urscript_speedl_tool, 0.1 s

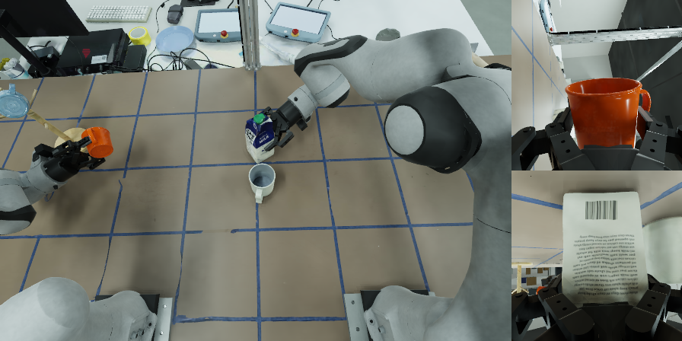R -16 693 426, -77 36 -52, 55 -1 -83, 79. L -514 620 374, 85 -16 50, -11 -98 -14, 67. Camera 780, -4 91 41, 100 4 0

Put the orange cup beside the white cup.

speedl(in_tool([0.000, 0.000, 0.000, -0.01, 0.01, 0.02]), a=5) # right
rq_move(0) # right
speedl(in_tool([-0.209, 0.030, 0.210, 0.04, -0.10, 1.00]), a=5) # left
rq_move(120) # left
